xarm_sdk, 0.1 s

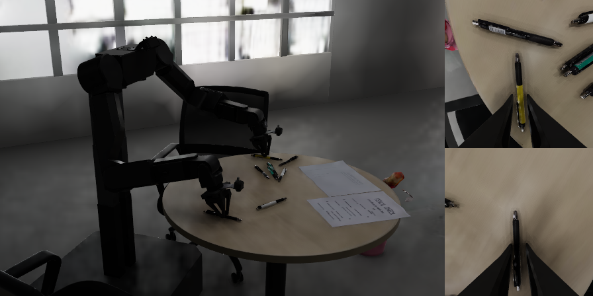R 483 -260 19, 34 -4 -94, -12 -99 -1, 23. L 466 326 23, 32 -3 -95, -13 -99 -1, 22. Camera 993 -1665 797, -32 88 -34, 94 34 0
right.set_servo_cartesian([483.2, -259.5, 18.9, -179.6, -19.9, -7.3])
right.set_gripper_position(192)
left.set_servo_cartesian([466.3, 325.8, 23.3, -179.5, -18.7, -7.6])
left.set_gripper_position(190)

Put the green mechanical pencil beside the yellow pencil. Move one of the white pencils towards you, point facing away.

right.set_servo_cartesian([499.7, -250.3, 43.8, -179.8, -21.9, -6.6])
right.set_gripper_position(210)
left.set_servo_cartesian([472.2, 318.5, 43.8, -179.7, -19.6, -8.0])
left.set_gripper_position(214)
